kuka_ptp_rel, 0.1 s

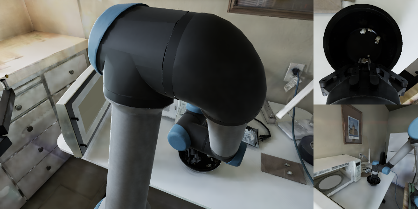R joints -191 -74 134 -150 -90 42, 430 52 28, -1 -1 -100, -80 -60 1, 23. Camera -129 -6 728, 75 28 -60, 35 -94 1

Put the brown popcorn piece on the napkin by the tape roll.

PTP_REL {A1 -0.88, A2 -1.67, A3 -0.74, A4 2.41, A5 0.00, A6 -0.88}
GRIP(22.7)
